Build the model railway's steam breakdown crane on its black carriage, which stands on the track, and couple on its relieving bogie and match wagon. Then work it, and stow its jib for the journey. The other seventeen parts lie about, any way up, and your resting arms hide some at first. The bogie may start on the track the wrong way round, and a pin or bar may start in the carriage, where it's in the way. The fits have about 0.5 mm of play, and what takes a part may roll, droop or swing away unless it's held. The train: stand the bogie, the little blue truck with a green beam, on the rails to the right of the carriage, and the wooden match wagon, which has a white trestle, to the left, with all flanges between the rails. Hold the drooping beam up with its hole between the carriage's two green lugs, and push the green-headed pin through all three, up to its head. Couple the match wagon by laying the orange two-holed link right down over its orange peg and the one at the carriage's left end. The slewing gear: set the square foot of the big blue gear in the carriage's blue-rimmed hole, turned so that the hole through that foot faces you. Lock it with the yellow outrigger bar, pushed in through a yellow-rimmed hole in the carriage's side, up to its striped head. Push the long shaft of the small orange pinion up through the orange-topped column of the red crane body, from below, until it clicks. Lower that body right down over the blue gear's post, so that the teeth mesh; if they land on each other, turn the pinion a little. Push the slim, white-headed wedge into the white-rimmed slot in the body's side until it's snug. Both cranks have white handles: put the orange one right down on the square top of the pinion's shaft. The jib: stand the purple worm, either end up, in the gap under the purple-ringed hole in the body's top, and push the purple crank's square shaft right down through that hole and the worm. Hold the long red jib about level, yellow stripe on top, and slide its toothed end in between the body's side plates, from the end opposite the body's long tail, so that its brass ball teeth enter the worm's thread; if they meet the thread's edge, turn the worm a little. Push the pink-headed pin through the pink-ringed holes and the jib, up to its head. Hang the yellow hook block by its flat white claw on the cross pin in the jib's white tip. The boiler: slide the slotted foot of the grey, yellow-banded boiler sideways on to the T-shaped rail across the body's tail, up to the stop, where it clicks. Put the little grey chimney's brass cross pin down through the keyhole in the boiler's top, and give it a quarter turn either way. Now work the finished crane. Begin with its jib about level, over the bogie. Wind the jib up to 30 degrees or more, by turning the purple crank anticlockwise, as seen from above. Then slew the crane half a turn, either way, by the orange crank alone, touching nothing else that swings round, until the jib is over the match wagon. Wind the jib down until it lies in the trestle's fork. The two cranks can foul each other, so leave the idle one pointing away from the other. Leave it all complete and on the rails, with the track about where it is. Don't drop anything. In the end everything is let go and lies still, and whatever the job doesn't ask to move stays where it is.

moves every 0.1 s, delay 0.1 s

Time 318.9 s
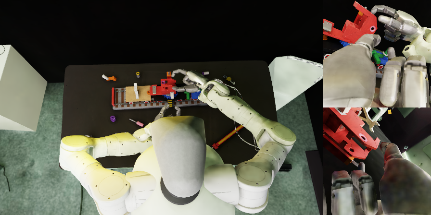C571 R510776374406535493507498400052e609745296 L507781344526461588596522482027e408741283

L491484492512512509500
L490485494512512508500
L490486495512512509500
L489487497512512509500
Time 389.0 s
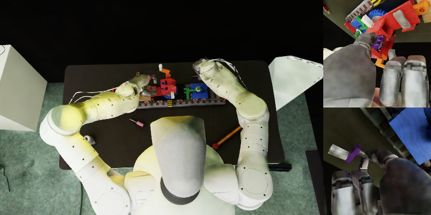C571 R545809402506600496515495401005e585726319 L481777368552585503490503599039e413691297

R500480498501494498498 L492489498497503501500
R499487496500495499498 L499492500496503501500
R499486497500496499498 L499493501496503501500
R499486497500495498499 L499493501496503501500
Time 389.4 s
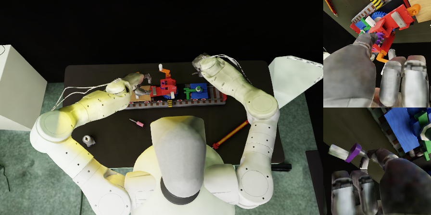C571 R545801401509600497522495403004e590719319 L479774368551586496494508599039e410688292

R499486497500495498499 L499493500496503501500
R499486497500495499499 L499493500496503501500
R499492499 L499495500498502500500
R496484493500492499499 L504488503493506501500
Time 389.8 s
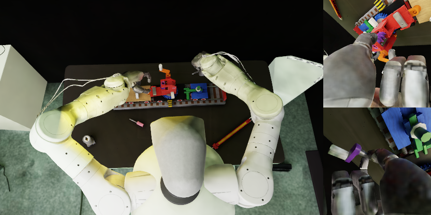C571 R544796400510599498529495404004e593715318 L478771368550586490498513599039e411686293

R493473485500485498499 L507480505488510503500
R493471482500483498499 L514476507487512503500
R492476479499482498499 L517477508486512503500
R493484483499487498499 L516484506489508503496
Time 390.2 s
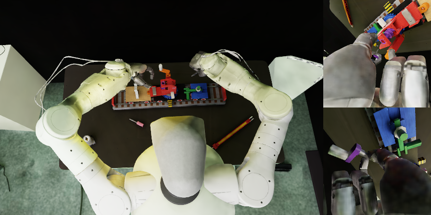C571 R540786392514599500551493414004e597709317 L483762371544583465513532594039e418683297

R495491489499491499499 L513489504492505502500
R496494490499492500499 L511491503493504502500
R496493490500493500499 L512491504494504502500
R496494491500494500499 L511493503495504502500
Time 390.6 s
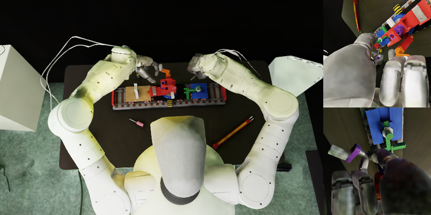C571 R538783387515599500561491421004e599705315 L487758373539580454517543589038e427683303

R496495490500493500499 L510494502494503502500
R495495489500493500499 L511493502493502503500
R495495489500493500499 L512493502493503503500
R495496488500492500499 L512494501494503503500
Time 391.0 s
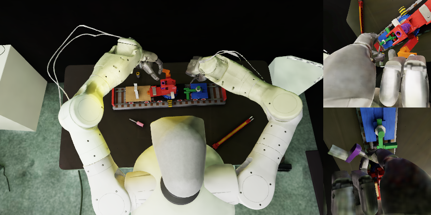C571 R536781382515599502569491428004e601703314 L491755374534576445519552583038e435684306

R495496489500493500499 L512495501494502503500
R495496489500494500499e502492498 L510495500494502502500
R494497488501494500499e502492498 L509497499494501502500
R494498488501493500499 L508498499494501503500e521502504
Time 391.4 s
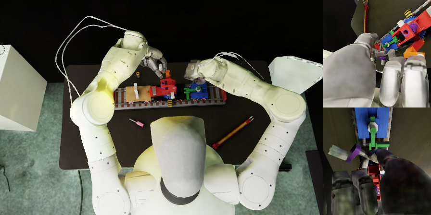C571 R534780376515599503576491436004e603700313 L495753374530572437519560578038e443686310

R495498489501494500499 L508498499494501503500e522503504
R495498488501494500499 L509498498494501503500
R495498489501494500499 L508498498495501503500
R494498489501495500499 L505500495497500502500
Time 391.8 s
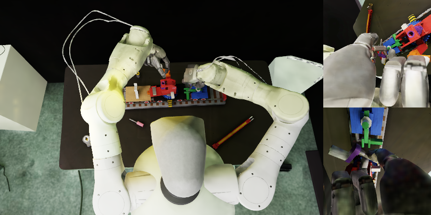C571 R532779371514599506582492443004e604699312 L498752374526568431517567572038e449687311

R494499489502495500499 L502503492498498502500
R494500489502495500499 L500504492498497502500
R494500488502496501499 L500504491498498502500
R494499488502496501499 L500503491499498502500
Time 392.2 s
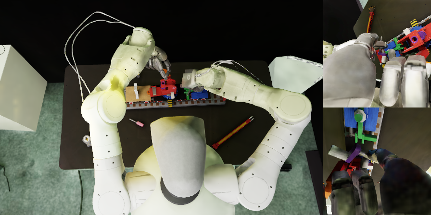C571 R530779366513599509586493449004e605698311 L499753370526566429514570570038e450685311

R494499488502495500499 L501503491499497502500e502489496
R493499489502495500499 L501503492498497503500e503490496
R496500494502497500499 L501502495
R496500494502498500499 L497504493
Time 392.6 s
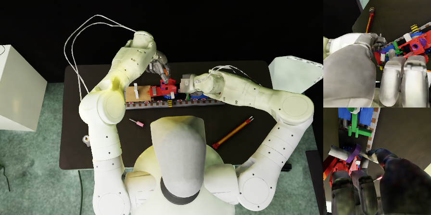C571 R527779361513598512589495454004e607698310 L500754367527565429509572569038e449682309

R494500490503498500499 L494506491
R494501489504497500499 L493506490
R494501490504497500499 L494506490501499501500
R493500489503497500499 L494506490
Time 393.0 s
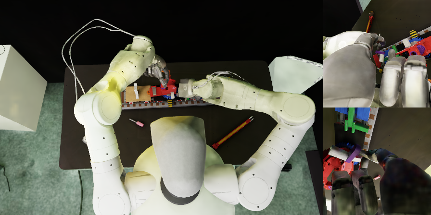C571 R525779357512598518591497458004e607698310 L497757362527565429508572569038e446680308

R493501489503497500499 L493506490
R493501490504497499499 L493507490500499500500
R494501490503498499499 L494506491
R493500490504498500499 L497503495
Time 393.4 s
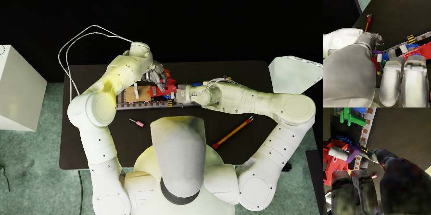C571 R522779352511597523592498461004e607698310 L495760358527565429508572569038e443677306

R492501490505498500499
R492501490506498499499
R491501490506498499499e493493504
R491501490505498499499e492492505 Le505497499
